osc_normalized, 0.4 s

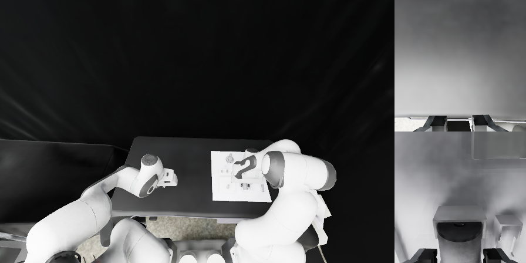R 354 -307 35, -38 1 -93, -5 -100 1, 39. L 290 230 201, -1 0 -100, 0 -100 0, 21. Camera -77 38 1089, 66 -2 -75, -2 -100 1

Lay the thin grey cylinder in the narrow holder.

[0.001, -0.010, 0.128, 0.000, 0.000, 0.000, -0.21, 0.000, 0.000, 0.000, 0.000, 0.000, 0.000, 0.44]
